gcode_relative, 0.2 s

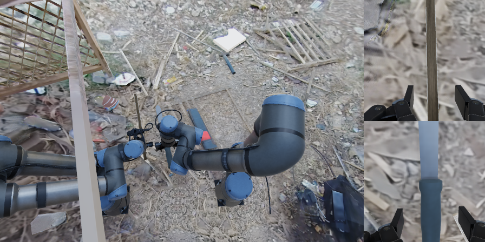R 251 16 65, -1 9 -100, 18 -98 -9, 69. L 280 166 62, 41 8 -91, 17 -99 -1, 53. Camera -126 -45 1092, 47 -3 -88, -7 -100 -1

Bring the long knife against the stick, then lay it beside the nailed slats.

T1 G91 G1 X-0.1 Y-0.2 Z11.3 A0.0 B0.0 C0.0 S69.6
T2 G91 G1 X-4.3 Y-0.6 Z9.7 A0.1 B0.1 C0.0 S53.7
